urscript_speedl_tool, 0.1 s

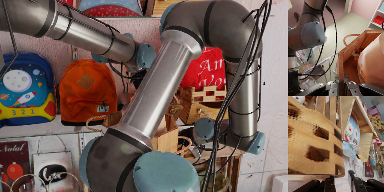R 78 532 986, -80 43 42, -47 -1 -88, 29. L 53 331 818, 41 82 -41, -65 -6 -76, 10. Camera 432, 0 30 95, 100 0 0

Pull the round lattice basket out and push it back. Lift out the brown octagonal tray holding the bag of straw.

speedl(in_tool([0.005, 0.030, -0.167, -0.02, 0.02, 0.00]), a=5) # right
rq_move(172) # right
speedl(in_tool([0.000, 0.000, 0.000, 0.00, 0.00, 0.00]), a=5) # left
rq_move(255) # left
